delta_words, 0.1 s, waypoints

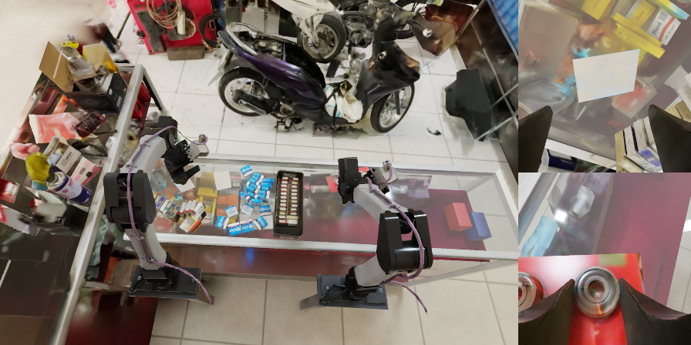R 436 904 412, 87 42 26, 30 -2 -95, 39. L -284 920 492, 23 97 12, 45 1 -89, 87. Camera 1003, 1 88 47, 100 -1 0

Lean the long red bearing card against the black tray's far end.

R left 40 away 30 tipnear 6 ccw 10 tipleft 8 close 39 L down 1 near 1 tipaway 0
